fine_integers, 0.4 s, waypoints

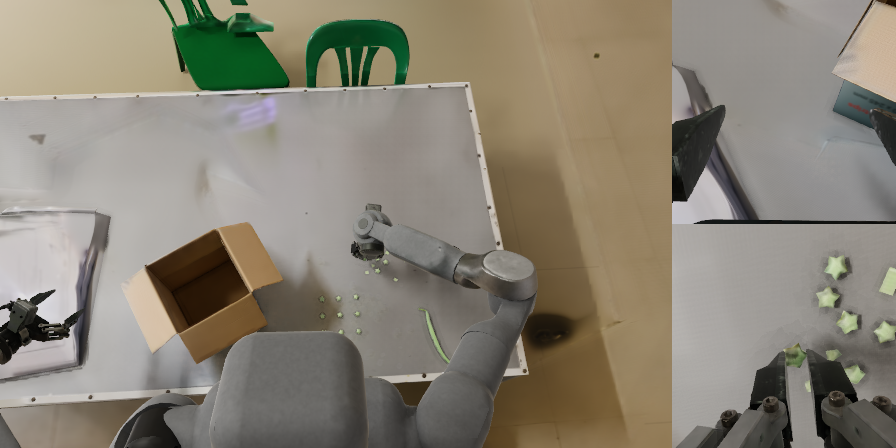R 497 -143 35, 10 0 -100, -7 -100 -1, 15. L 305 582 274, 71 -38 -59, -49 -87 -3, 88. Camera -1 -36 1453, 39 -1 -92, 0 -100 1
49702,-14307,3517,-31299,1154,-1534,1453,30482,58164,27400,25408,-6866,13079,8820

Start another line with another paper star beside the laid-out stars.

39475,-16428,2621,-31347,1196,-1364,1320,30482,58164,27400,25408,-6866,13079,8820
